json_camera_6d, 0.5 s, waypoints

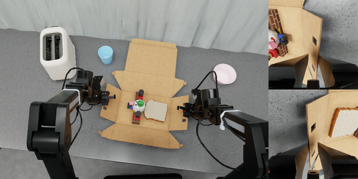R 235 102 921, -29 8 95, -93 -27 -26, 19. L -132 52 938, 36 19 91, -93 3 36, 21. Camera 956, 1 -40 -92
{"right": {"position": [0.235, 0.102, 0.921], "rotation": [-0.233, 0.960, -0.156, -0.929, -0.267, -0.256], "gripper": 0.019}, "left": {"position": [-0.132, 0.052, 0.938], "rotation": [-0.043, 0.982, -0.184, -0.932, 0.027, 0.361], "gripper": 0.021}}

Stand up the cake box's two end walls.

{"right": {"position": [0.188, 0.088, 0.906], "rotation": [-0.167, 0.976, -0.141, -0.985, -0.170, -0.006], "gripper": 0.007}, "left": {"position": [-0.085, 0.049, 0.918], "rotation": [-0.111, 0.982, -0.152, -0.989, -0.095, 0.112], "gripper": 0.006}}
